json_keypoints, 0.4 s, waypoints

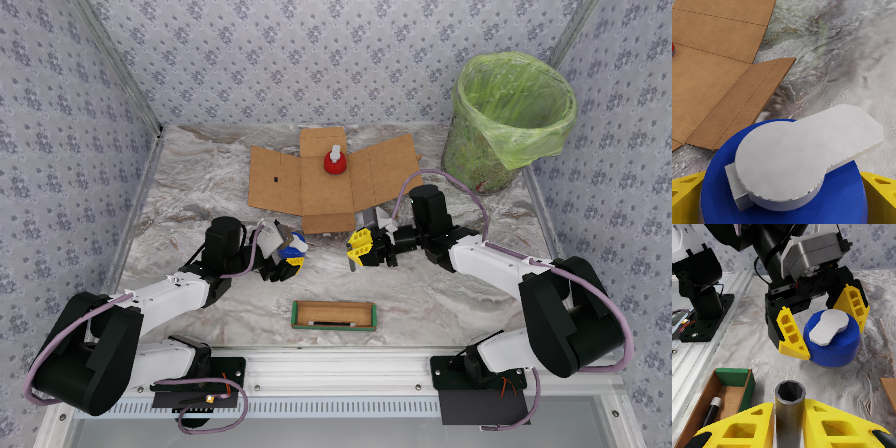R 228 -35 158, -9 96 -25, 99 6 -9, 13. L 267 107 91, 45 -77 -46, -87 -48 -5, 70. Camera -112 -1 853, 50 0 -87, 0 -100 -1
{"right": {"points": [238.1, -150.2, 188.5, 211.6, -35.6, 159.8, 244.2, -33.5, 156.7]}, "left": {"points": [212.6, 199.1, 145.6, 227.2, 85.3, 88.6, 305.8, 128.6, 93.1]}}

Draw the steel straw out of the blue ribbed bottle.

{"right": {"points": [228.0, -133.7, 189.1, 236.3, -16.8, 161.4, 256.0, -20.0, 160.9]}, "left": {"points": [250.5, 183.9, 170.8, 275.8, 74.4, 113.1, 341.0, 118.3, 112.0]}}
